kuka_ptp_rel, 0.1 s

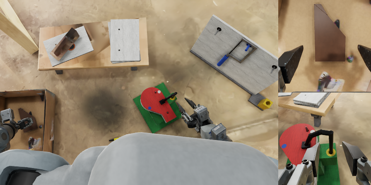R joints -78 26 -26 116 35 9 20, 278 -114 212, 67 52 -53, 59 -81 -5, 37. L joints 89 -4 22 -90 -111 -10 -8, 137 571 68, 27 14 -95, 43 -90 -1, 83. Camera 103 41 1190, 20 2 -98, 11 -99 0

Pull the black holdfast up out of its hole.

R: PTP_REL {A1 0.52, A2 1.82, A3 -0.20, A4 -1.90, A5 -0.78, A6 0.31, A7 -0.24}
R: GRIP(36.4)
L: GRIP(84.2)
